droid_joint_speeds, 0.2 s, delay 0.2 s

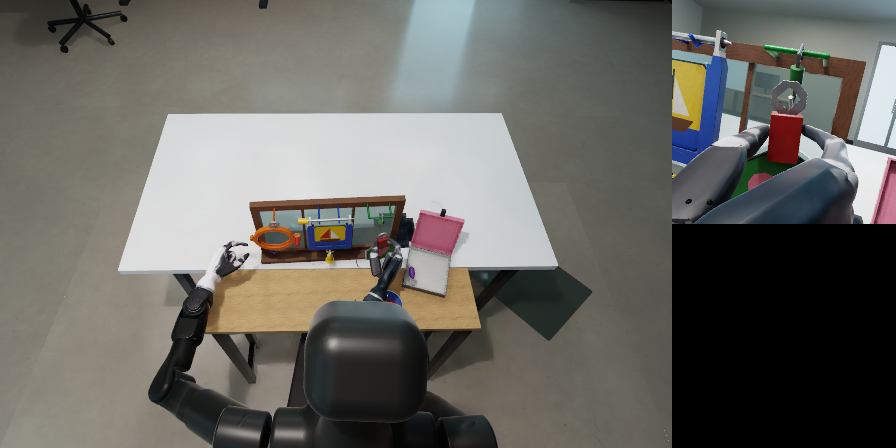R joints -27 10 18 7 -8 14 -58, 537 -87 201, 91 34 25, 30 -94 18, 28, tips 2 90 168, 1 138 182, -12 97 120, -32 101 120, -51 103 118. L joints -24 48 -19 22 -48 -7 -10, 521 322 143, 31 -95 8, 95 31 1, 27, tips -13 110 156, -14 160 161, 5 116 106, 20 117 104, 41 119 104. Camera -81 41 1200, 56 1 -83, 3 -100 1

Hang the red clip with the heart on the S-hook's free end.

[-0.01, 0.04, -0.09, 0.04, -0.08, -0.03, 0.09, 1.00, 0.000, 0.000, 0.000, 0.000, 0.000, 0.000, 0.000, 0.000, 0.000, 0.000, 0.000, 0.000, 0.000, 0.000, 0.000, 0.00, 0.00, 0.00, 0.00, 0.00, 0.00, 0.00, 0.63, 0.000, 0.000, 0.000, 0.000, 0.000, 0.000, 0.000, 0.000, 0.000, 0.000, 0.000, 0.000, 0.000, 0.000, 0.000]
